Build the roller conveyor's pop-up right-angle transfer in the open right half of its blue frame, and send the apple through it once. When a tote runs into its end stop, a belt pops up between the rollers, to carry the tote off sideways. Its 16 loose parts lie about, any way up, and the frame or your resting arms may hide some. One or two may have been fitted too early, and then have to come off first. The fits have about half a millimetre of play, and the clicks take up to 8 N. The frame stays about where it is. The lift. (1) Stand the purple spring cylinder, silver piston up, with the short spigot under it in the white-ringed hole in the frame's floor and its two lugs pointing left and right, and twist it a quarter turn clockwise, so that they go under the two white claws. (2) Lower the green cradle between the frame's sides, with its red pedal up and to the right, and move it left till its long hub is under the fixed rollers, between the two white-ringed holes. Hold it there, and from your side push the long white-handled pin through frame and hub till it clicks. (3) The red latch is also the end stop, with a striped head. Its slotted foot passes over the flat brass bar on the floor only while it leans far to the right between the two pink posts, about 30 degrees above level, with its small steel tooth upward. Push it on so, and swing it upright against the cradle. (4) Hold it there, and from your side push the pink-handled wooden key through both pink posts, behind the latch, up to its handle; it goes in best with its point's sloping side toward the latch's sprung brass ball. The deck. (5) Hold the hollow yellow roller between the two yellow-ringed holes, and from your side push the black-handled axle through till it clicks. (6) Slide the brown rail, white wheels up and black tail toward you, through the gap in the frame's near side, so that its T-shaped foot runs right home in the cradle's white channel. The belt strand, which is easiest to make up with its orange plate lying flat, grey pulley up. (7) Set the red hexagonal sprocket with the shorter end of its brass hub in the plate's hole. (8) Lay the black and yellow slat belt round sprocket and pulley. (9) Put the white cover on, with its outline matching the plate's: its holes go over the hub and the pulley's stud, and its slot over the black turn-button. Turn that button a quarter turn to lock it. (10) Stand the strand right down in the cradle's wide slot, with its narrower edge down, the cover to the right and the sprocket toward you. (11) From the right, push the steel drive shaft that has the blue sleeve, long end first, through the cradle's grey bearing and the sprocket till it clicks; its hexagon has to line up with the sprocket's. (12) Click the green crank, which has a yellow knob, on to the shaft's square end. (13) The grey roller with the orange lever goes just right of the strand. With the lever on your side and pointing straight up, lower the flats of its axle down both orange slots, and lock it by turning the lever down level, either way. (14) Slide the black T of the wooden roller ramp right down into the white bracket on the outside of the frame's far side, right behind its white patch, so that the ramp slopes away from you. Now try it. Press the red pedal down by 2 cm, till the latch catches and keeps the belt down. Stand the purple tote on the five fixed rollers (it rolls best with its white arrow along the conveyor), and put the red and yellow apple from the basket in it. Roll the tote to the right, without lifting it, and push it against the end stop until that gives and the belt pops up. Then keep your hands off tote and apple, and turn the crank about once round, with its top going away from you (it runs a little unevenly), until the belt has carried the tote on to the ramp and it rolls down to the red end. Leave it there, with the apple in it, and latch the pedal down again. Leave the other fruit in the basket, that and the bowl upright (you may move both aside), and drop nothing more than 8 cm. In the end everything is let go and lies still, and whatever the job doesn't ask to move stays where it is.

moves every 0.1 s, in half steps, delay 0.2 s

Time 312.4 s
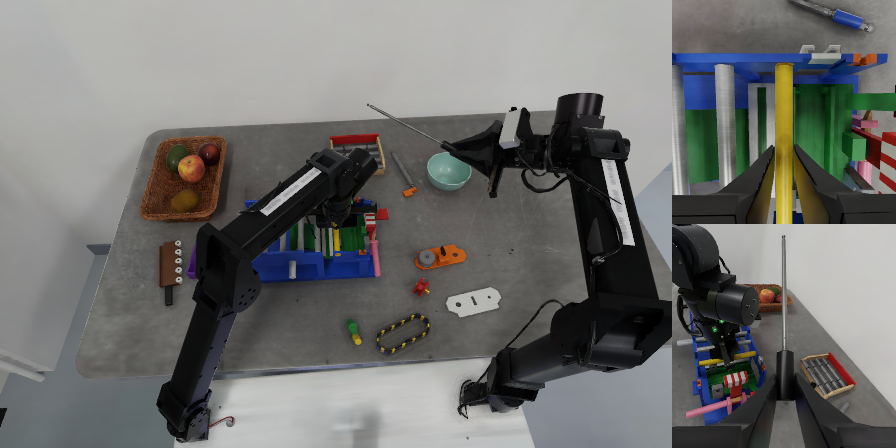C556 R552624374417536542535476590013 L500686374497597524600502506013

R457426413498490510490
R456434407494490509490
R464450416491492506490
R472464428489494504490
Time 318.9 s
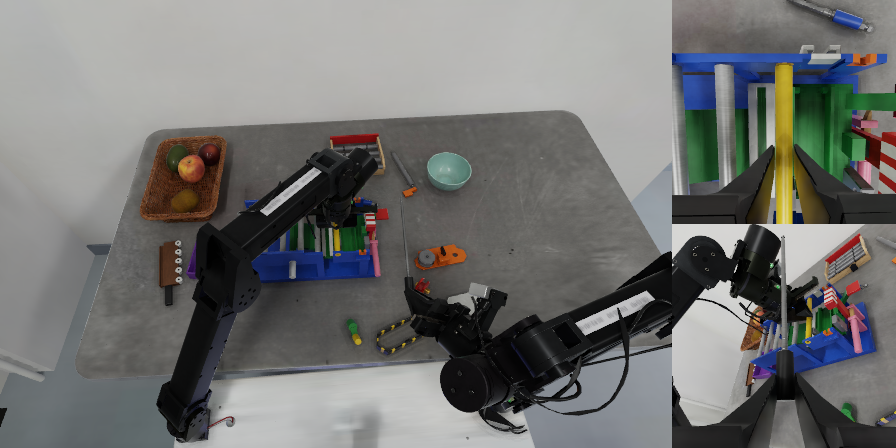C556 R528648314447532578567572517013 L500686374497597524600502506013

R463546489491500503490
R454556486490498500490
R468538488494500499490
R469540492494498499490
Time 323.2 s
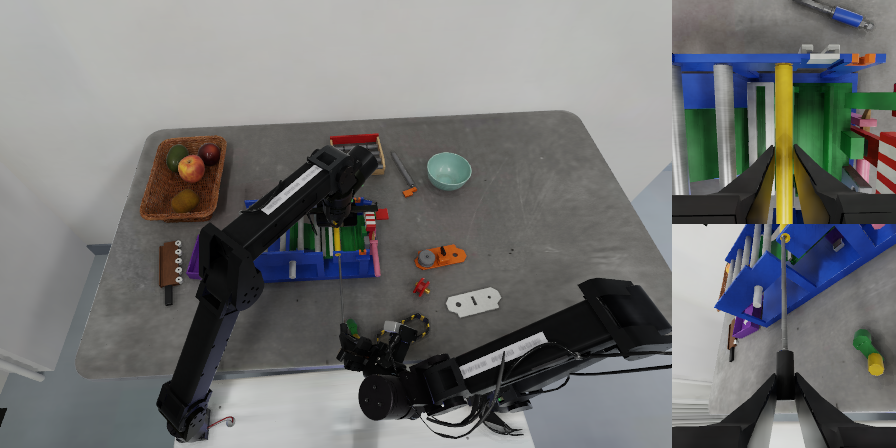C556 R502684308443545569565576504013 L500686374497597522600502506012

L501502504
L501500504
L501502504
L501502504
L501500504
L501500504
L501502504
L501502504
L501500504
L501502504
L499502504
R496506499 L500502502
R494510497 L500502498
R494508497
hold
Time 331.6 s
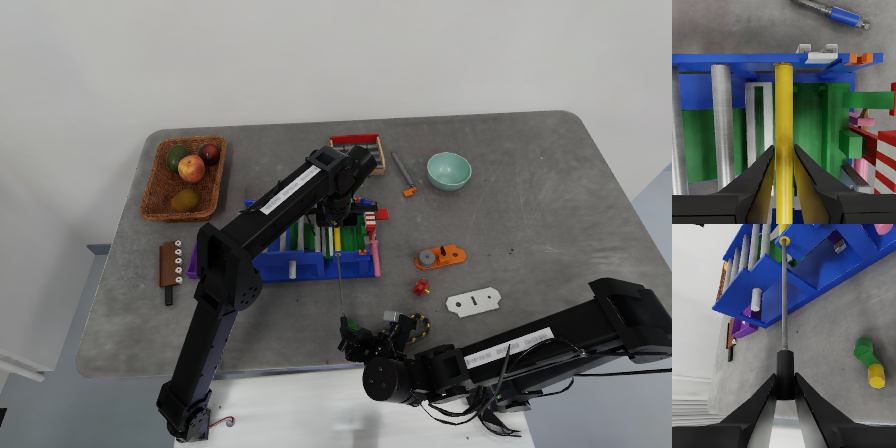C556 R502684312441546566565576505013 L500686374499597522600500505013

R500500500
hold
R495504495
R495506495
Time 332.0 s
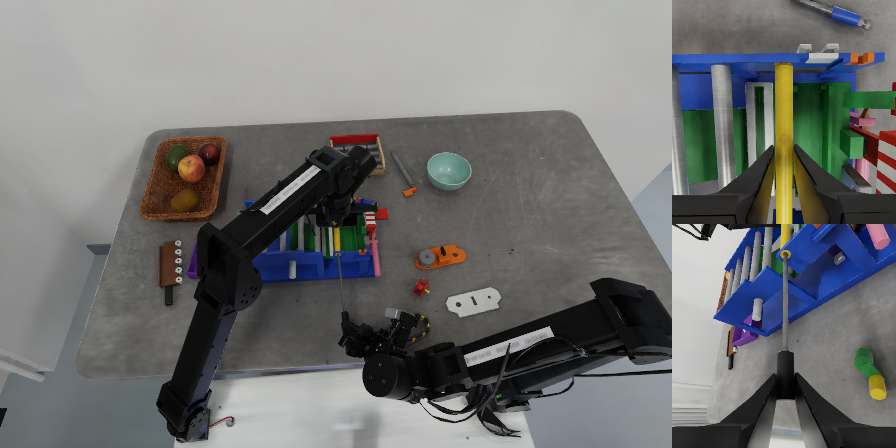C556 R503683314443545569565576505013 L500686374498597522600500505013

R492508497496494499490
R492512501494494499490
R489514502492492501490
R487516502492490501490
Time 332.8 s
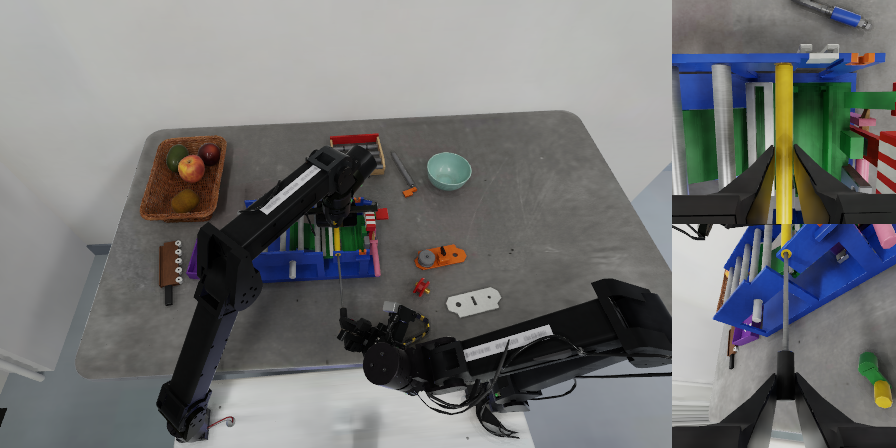C556 R502683316441545567564577504013 L500686374498597522600500505012

R494510509494496499490
R497510508496496499490
R495510503
R496508501
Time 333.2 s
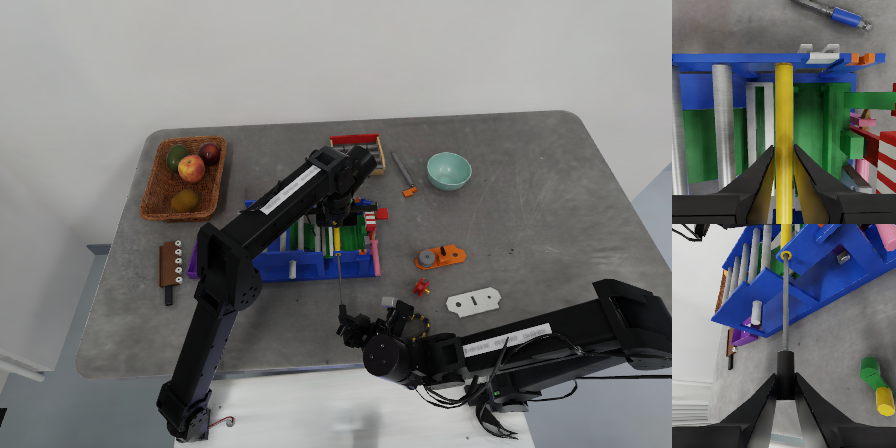C556 R502683318441546566565576504013 L500686374498597522600500506012

R496508499496496499490
R496508497496496499490
R496508497494496501490
R496508497494496501490
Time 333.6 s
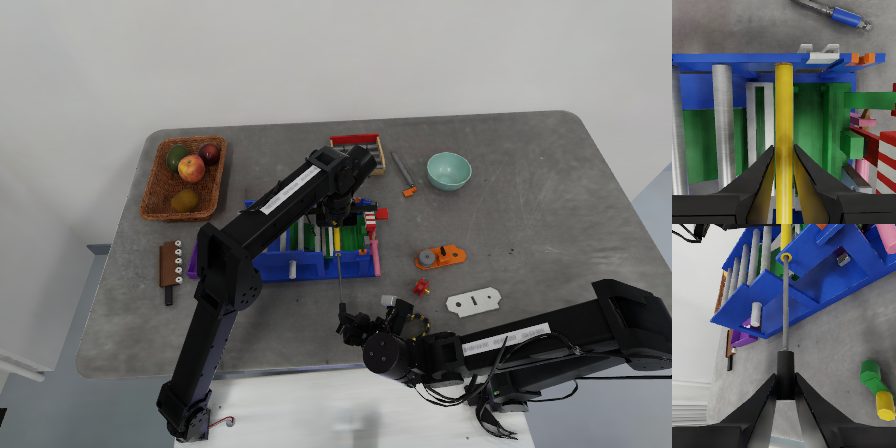C556 R501684319441546567565576505013 L500686374498597522600500506012

R497508495
R497508495
R497508495
R497508493
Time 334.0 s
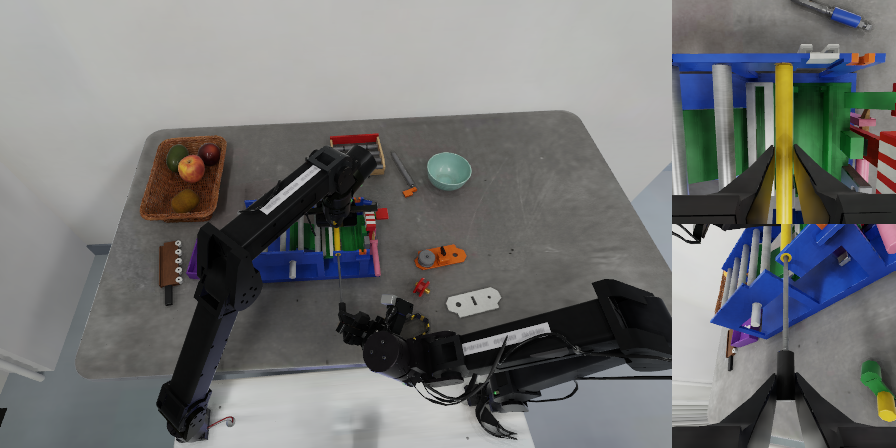C556 R501684319441546566564576504013 L500686374498597522600500506012

R497508493
R498506498
R499506504
R499504508
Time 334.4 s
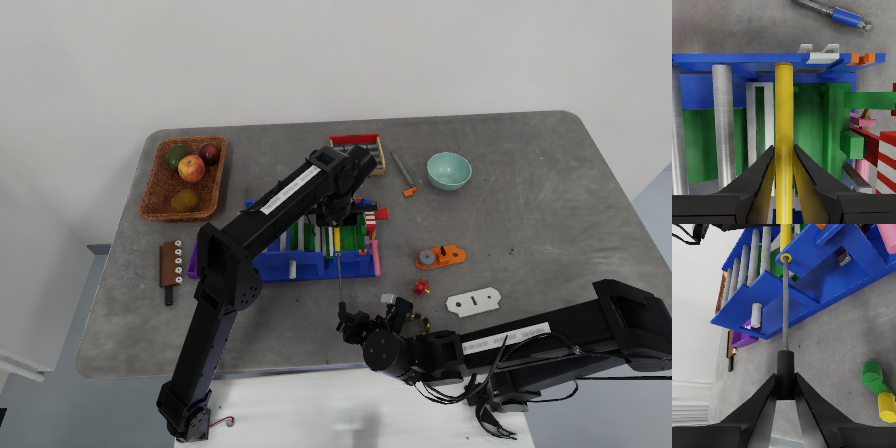C556 R501683320441546566564577504013 L500686374498597522600500506012

R498504512
R499504506
hold
hold
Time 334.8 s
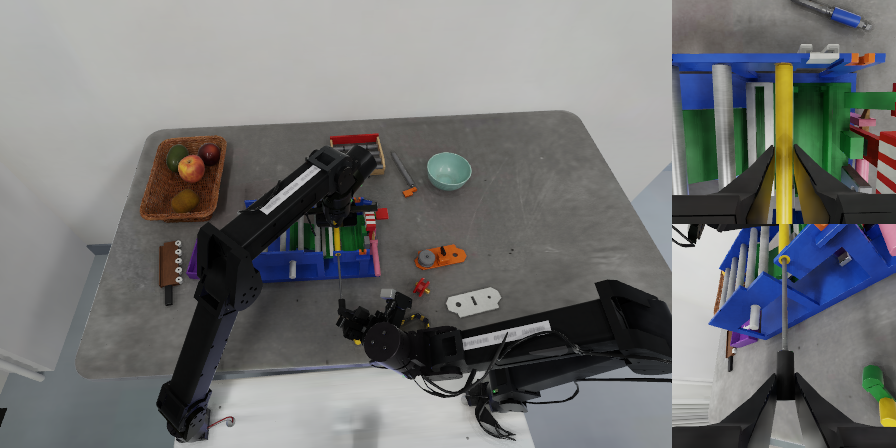C556 R501684321440547565564577503013 L500686374498597522600500506012

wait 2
R500502502
R499502508
R500502512
R499502514
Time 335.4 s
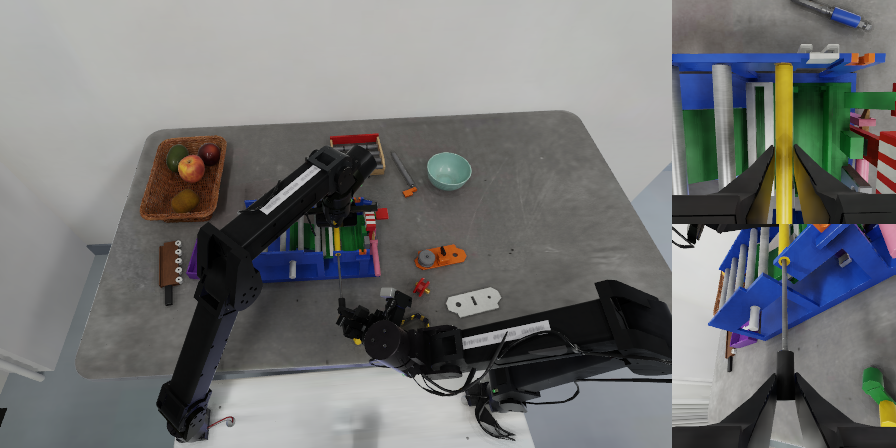C556 R501684322440547565564577504013 L500686374498597522600500506013

R500502512
R500502512
R499502514
R498502512
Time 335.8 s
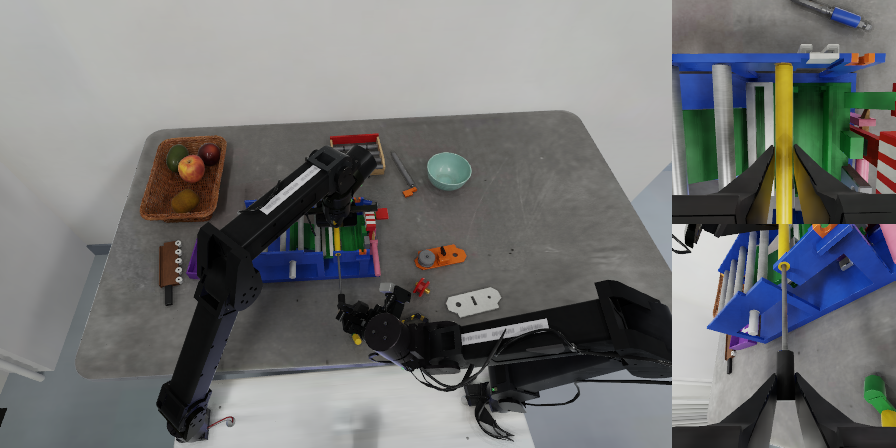C556 R501684324440547564564577504013 L500686374498597522600500506013

R500502512
R500502512
R498502510
R499502506
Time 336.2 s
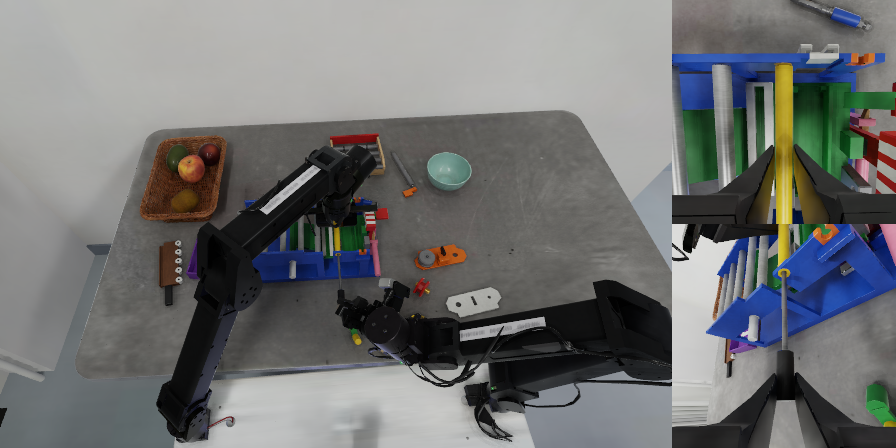C556 R501684327440547564564577504013 L500686374499597522600500506013

hold
hold
hold
R499500504500500498490
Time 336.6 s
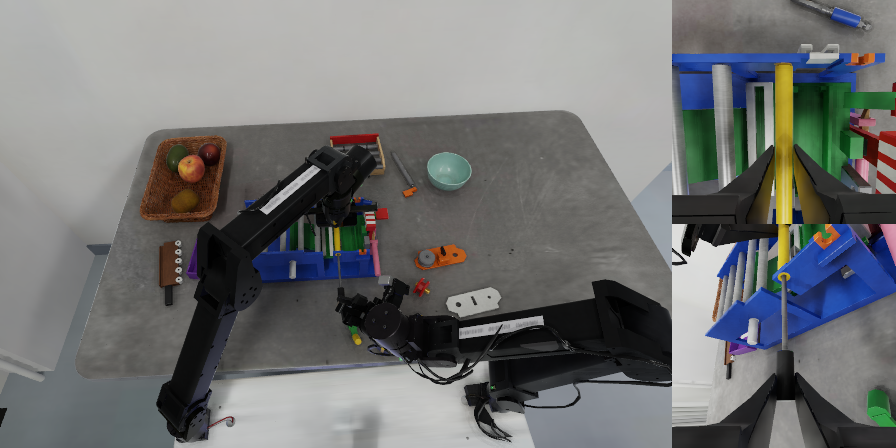C556 R501684328440547565564577504013 L500686374499597522600500506013

R501500508
R500502512
R499502516
R499500514
R498502512
R499502514
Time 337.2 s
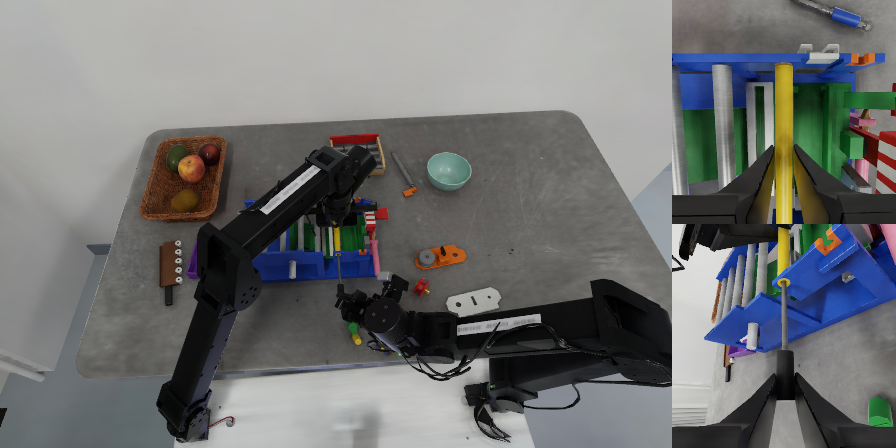C556 R500684330440547565564577504013 L500686374499597522600500506013

R499502514
R498502512
R498502514
R498502512
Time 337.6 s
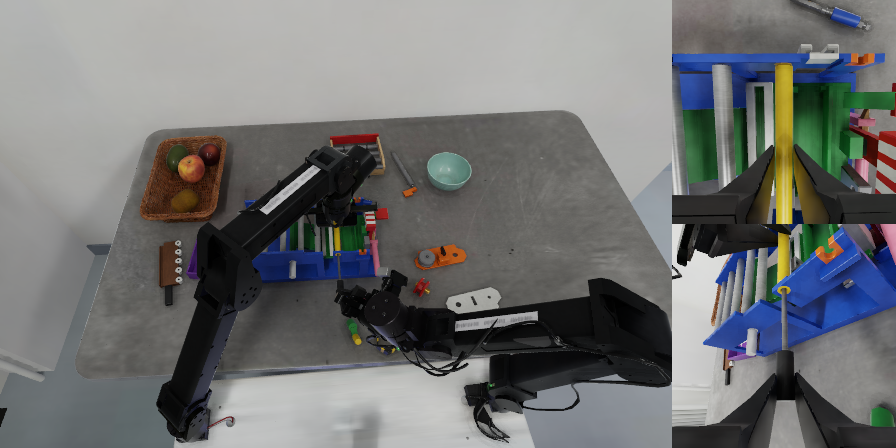C556 R500684332440547565564576504013 L500686374499597522600500506013

R498502510
R498502512
R498502510
R498502510
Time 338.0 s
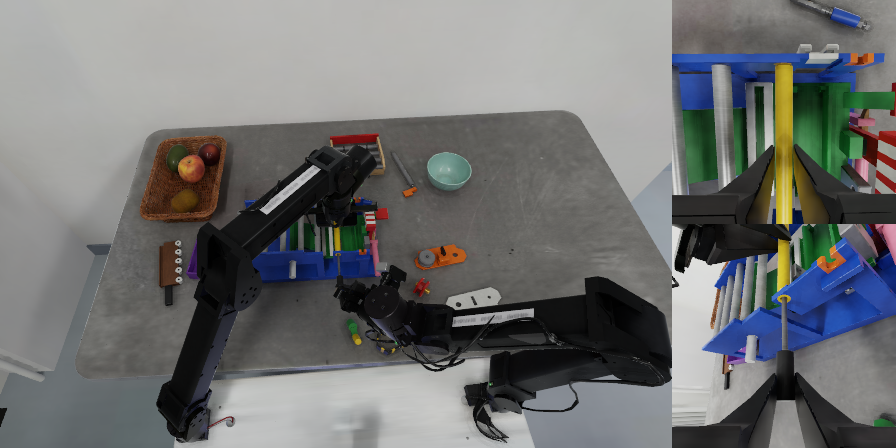C556 R500685335440547565564576504013 L500686374499597523600500506013

R498504512
R498504512
R498504510
R496504511
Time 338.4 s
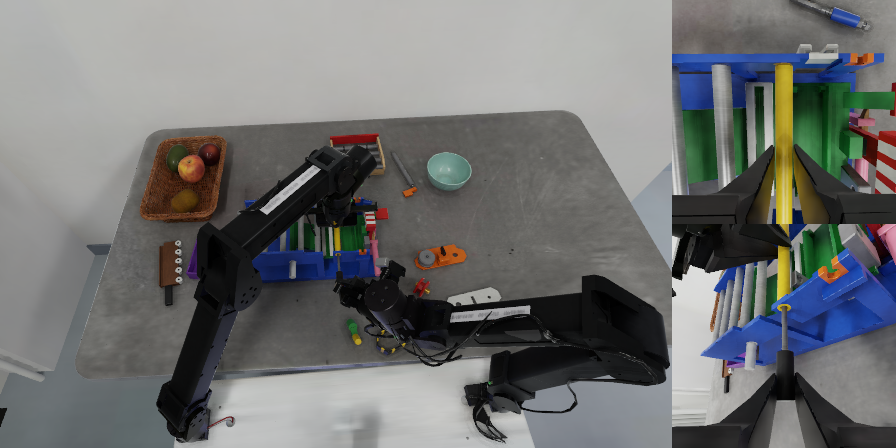C556 R500685338440547565564577504013 L500686374499597523600500505013

R496504509
R497504508
R496504509
R497504508
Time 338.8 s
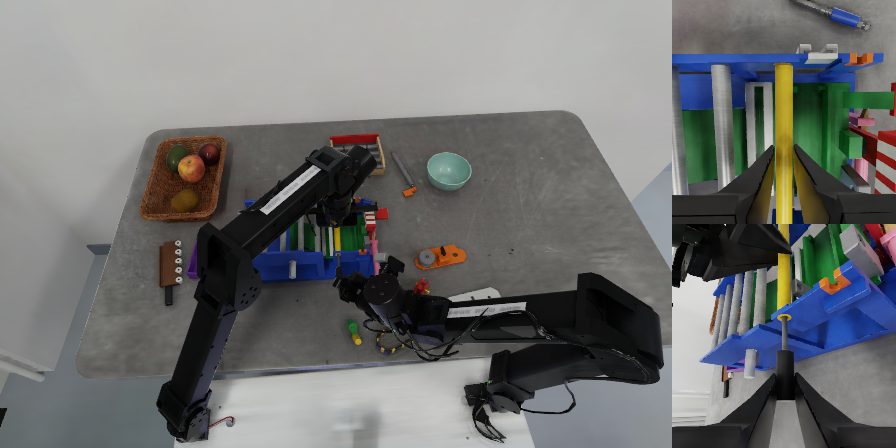C556 R500685340441547565564577504013 L500686374499597523600500505013

R497504508
R496506509
R497506508
R496506501
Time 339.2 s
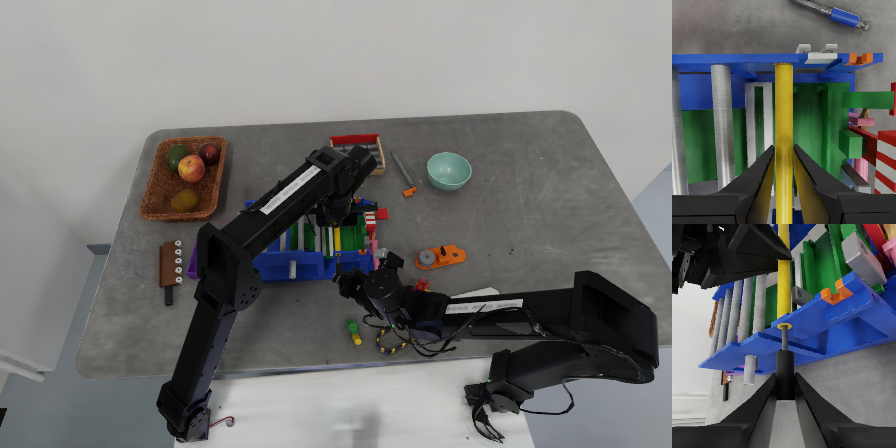C556 R499685343441547566564577503013 L500686374499597523600500505013

R496506497
R497504495
R497504495
R497506495
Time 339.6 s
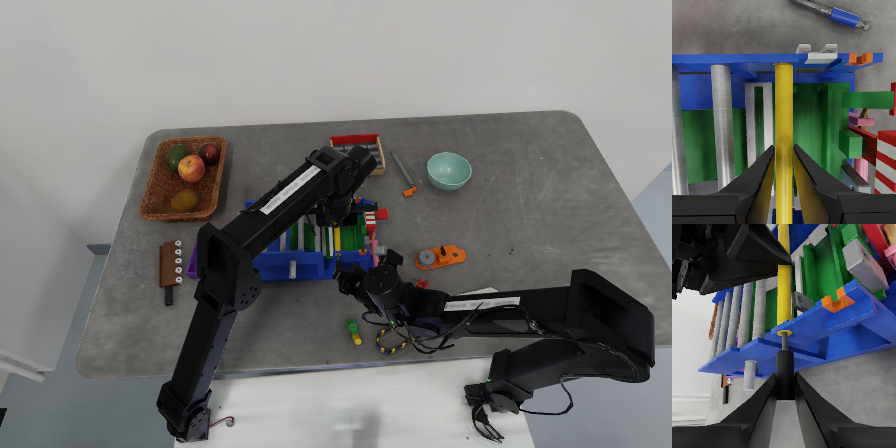C556 R499685344441547566564577503013 L500686374499597523600500505013

R497506493
R497504493
R497504495
R499504496
R499504496
R499504496
R498504498
R498504498
R498502498
R498498498
R498496498
R498496498
R498498498
hold
R498498498
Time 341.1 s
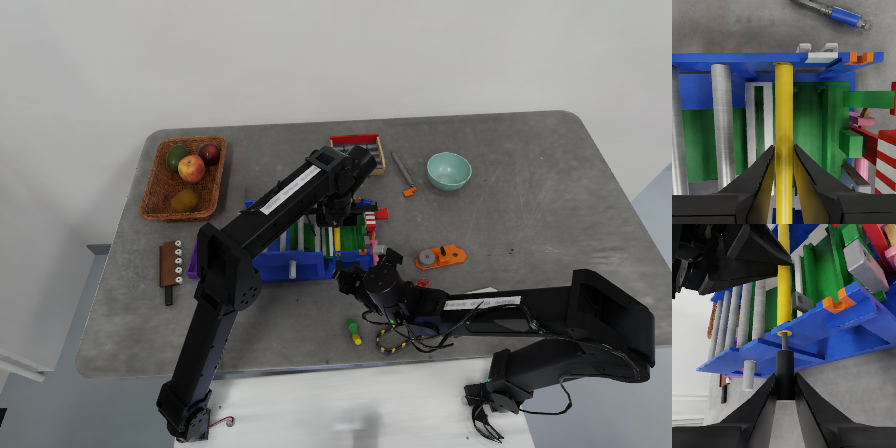C556 R499685344441547565565576503013 L500686374499597522600500505013

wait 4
R500498498
R500498498502498502490 L498500500502498500490
hold
hold
hold
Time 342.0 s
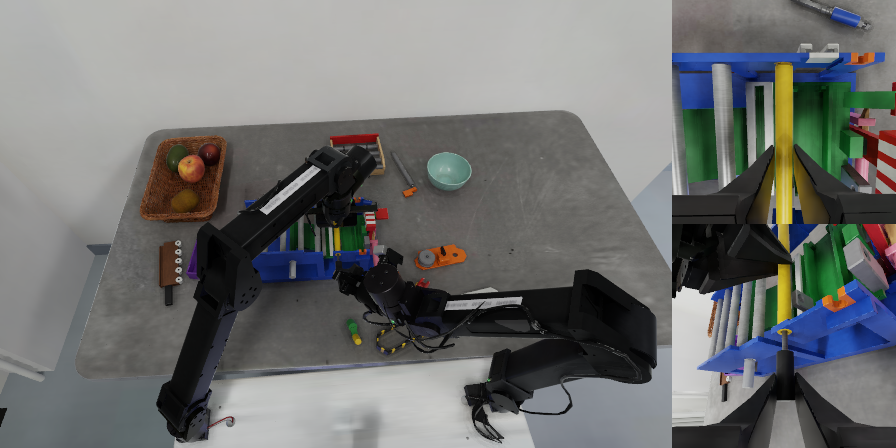C556 R499685344440547565565576504013 L500686374499597523600500506013

hold
R499498506
R498498510
R498498512
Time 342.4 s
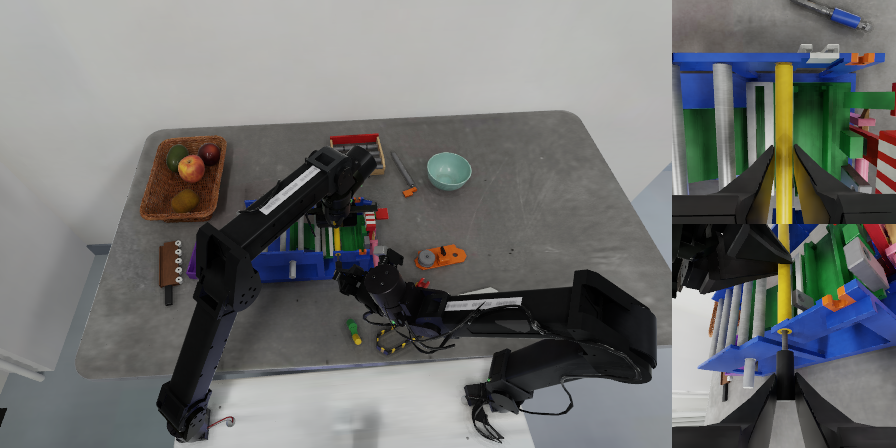C556 R499685344440547565564576504013 L500686374499597523600500506013

R498498512
R499498514
R499498514
R499496514
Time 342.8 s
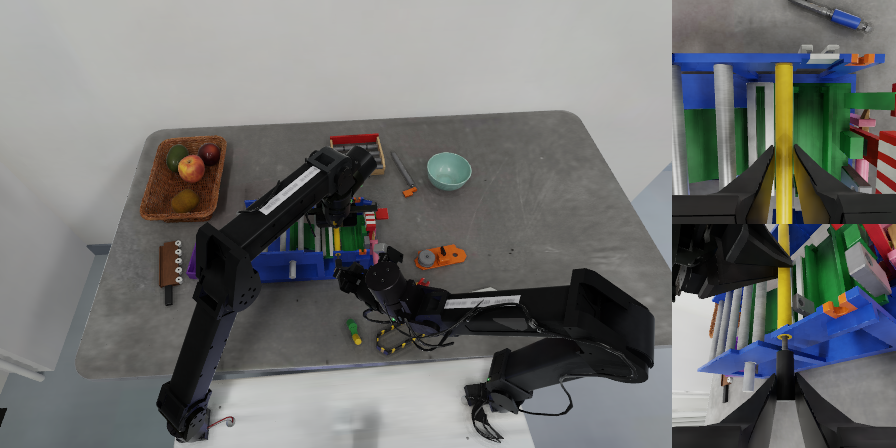C556 R499685345440547565564577504013 L500686374498597523600500506013

R503494517
R503494517
R501494516502504498490
R501494514
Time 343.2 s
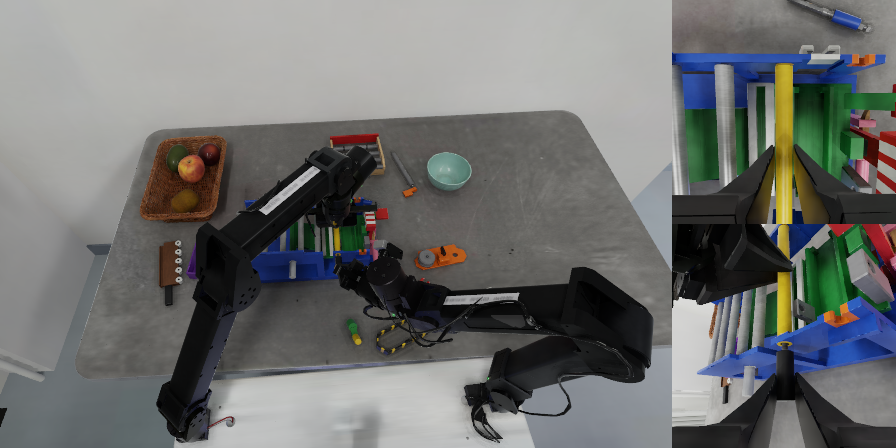C556 R499685346439547564564577505013 L500686374498597524600500506013

R504494513504504499490
R502494513
R504494513
R503494509
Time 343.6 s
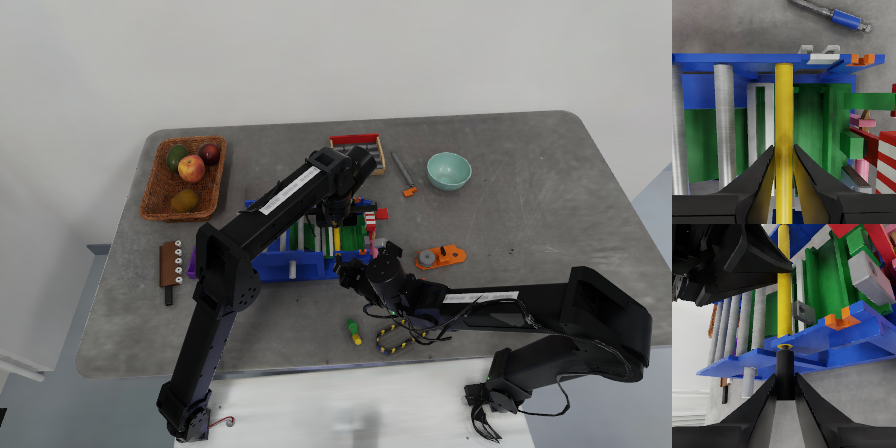C556 R499685347439548563564576504013 L500686374498597524600500506013

R503494509
R503494507
R503494507
R502494511
R502494513
R501494514
R501496514
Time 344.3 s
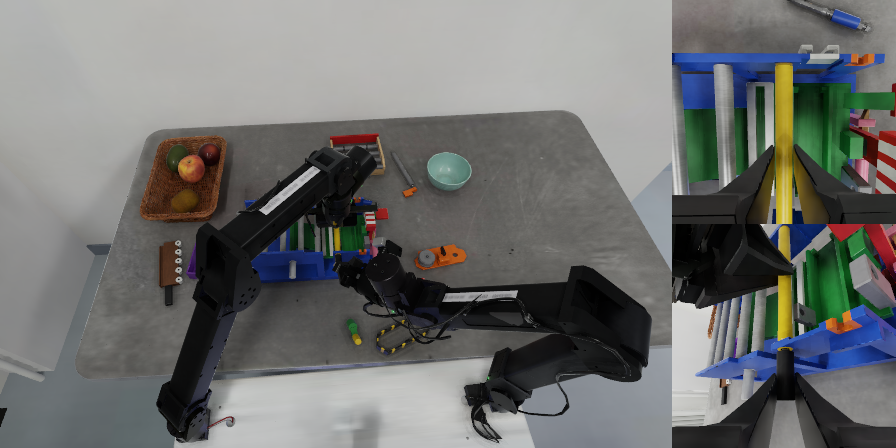C556 R499685348439548564565576505013 L500686374498597523600500506013

R502496513
R500500500500500500490
hold
hold
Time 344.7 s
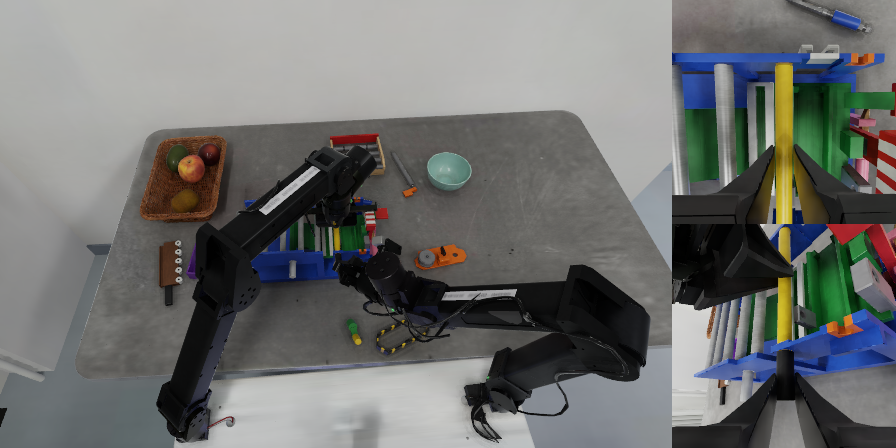C556 R499685348439548564565575506013 L500686375498597524600500506013

hold
R500500502500500500516 L500500500498500500529
R500500502500500500516 L500500500498500500529
R500500500500500500513 L500500502500500502522
R499500496 L497498504
R499500496 L497498504
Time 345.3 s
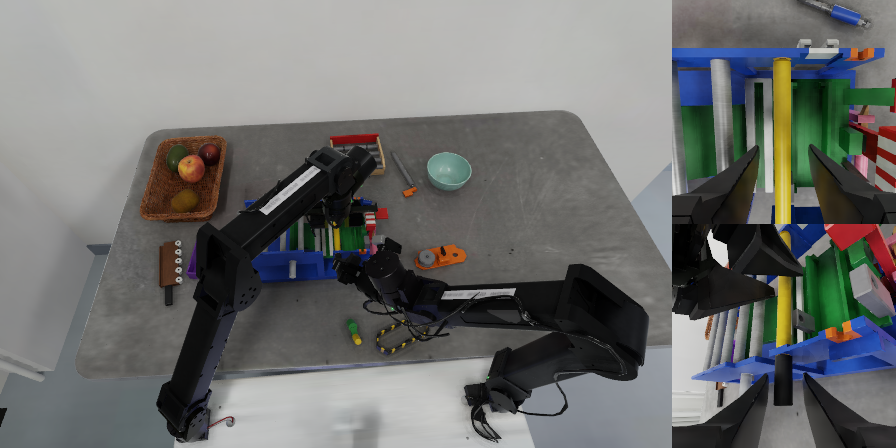C556 R500685349440548564566575506027 L500686374499598522600500506038

L497500504
hold
hold
hold
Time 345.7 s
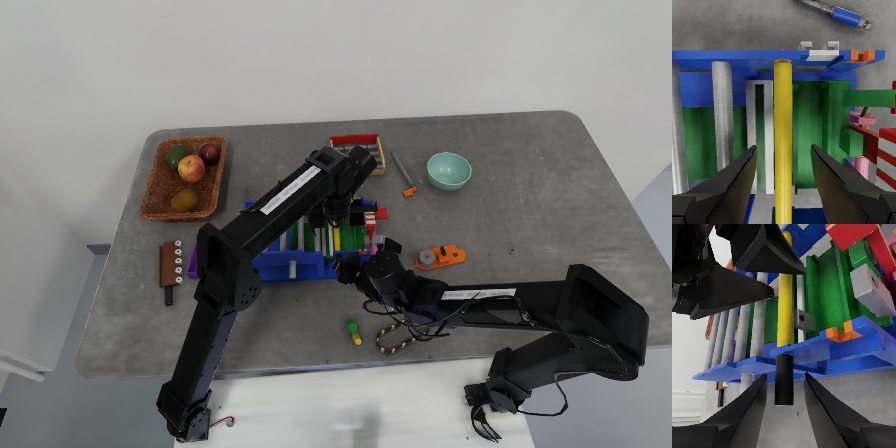C556 R499685349440548564566575506028 L500686374498597522600500506040

R508494487 L499476496
R518488479 L498452489502498498500
R525488474 L486448489502490498500
R529492475 L475458491500482498500
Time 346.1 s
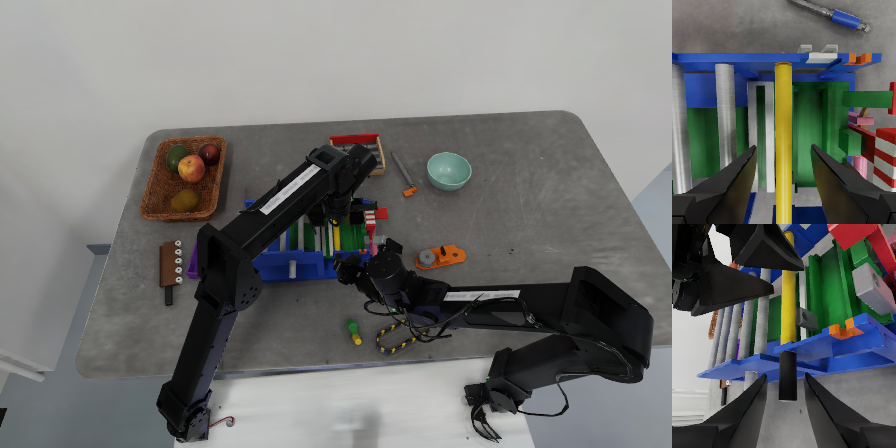C556 R500684348439547564565576506028 L500685374498597523600501506040

R529492475 L459474503499470496500
R529492477 L445486510497460493500
R521498485 L439490513497454491500
R511504496 L441494510497454491500
